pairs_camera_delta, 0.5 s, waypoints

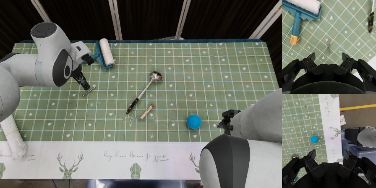R 232 139 533, 2 39 92, -12 92 -38, 85. L -260 -57 815, 2 37 93, 64 71 -29, 84. Camera 853, -2 -37 -93

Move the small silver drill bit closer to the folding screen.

L: position x=-1 y=+1 z=-2 rotation rx=-0.3 ry=-0.4 rz=+0.0 grip=-1
